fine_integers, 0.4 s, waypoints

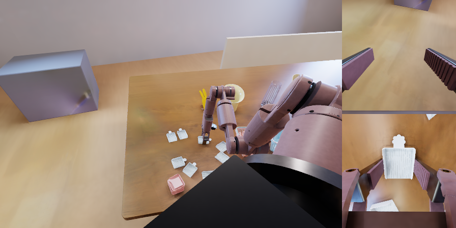R 431 -558 13, 0 -1 -100, -77 64 0, 50. L 584 433 33, 75 -1 -67, -2 -100 -1, 81. Base. Head -37 41. Camera 48 -37 753, 60 -45 -66, -60 -80 0
43132,-55801,1318,13276,-28452,88,5039,58372,43321,3288,-28640,325,-12838,8126,0,0,0,-6484,7196

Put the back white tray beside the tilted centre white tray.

42748,-55849,2859,13330,-28394,139,4361,58353,43368,3312,-28636,314,-12833,8126,-20,6,0,-6458,7200
